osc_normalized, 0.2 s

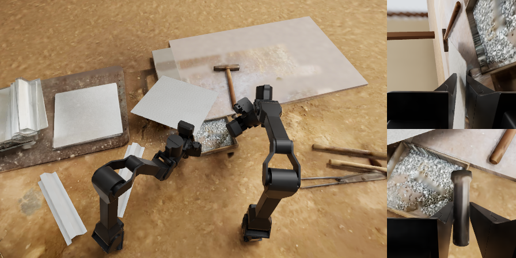R 408 -258 107, 42 26 -87, 52 -86 -1, 15. L 400 -52 87, 86 -44 -25, -21 14 -97, 5. Camera -119 -40 925, 53 -2 -85, -6 -100 -1

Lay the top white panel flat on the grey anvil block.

[0.000, 0.000, 0.000, 0.000, 0.000, 0.000, 1.00, -0.009, 0.008, -0.064, 0.044, 0.140, 0.016, 0.61]
